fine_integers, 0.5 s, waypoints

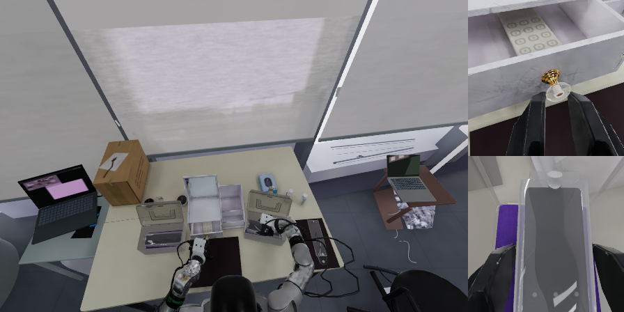R 361 -143 49, 27 70 -67, 95 -29 8, 58. L 299 113 82, 86 -29 -42, -32 -95 1, 16. Camera -46 6 1071, 65 -4 -76, -7 -100 0
36099,-14264,4933,-20085,-15456,-9696,5775,29921,11339,8173,24720,-3902,15782,1642

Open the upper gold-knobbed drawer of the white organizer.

35033,-15194,8933,-20069,-15380,-9471,6180,22883,11017,8573,22495,-5318,16925,0
